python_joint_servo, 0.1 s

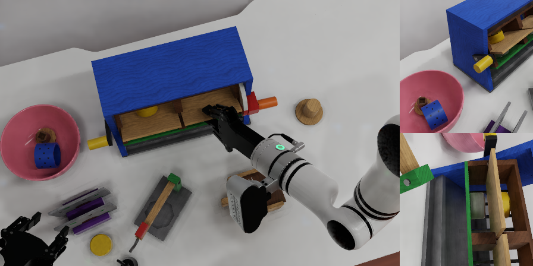R joints 81 109 -38 84 -15 -71 -90, 446 -38 120, 79 39 -48, 53 -2 85, 18. L joints -39 -44 8 -99 111 25 -8, 330 270 163, 51 -47 -73, -68 -73 0, 47. Camera 179 64 947, 28 -9 -96, -30 -95 0
right.servo_j([1.420, 1.899, -0.665, 1.469, -0.263, -1.233, -1.565])
right.gripper.move(0.018)
left.servo_j([-0.673, -0.769, 0.141, -1.736, 1.941, 0.444, -0.137])
left.gripper.move(0.047)

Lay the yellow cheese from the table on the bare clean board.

right.servo_j([1.421, 1.872, -0.671, 1.558, -0.267, -1.299, -1.572])
right.gripper.move(0.020)
left.servo_j([-0.570, -0.947, 0.221, -1.508, 2.116, 0.681, -0.131])
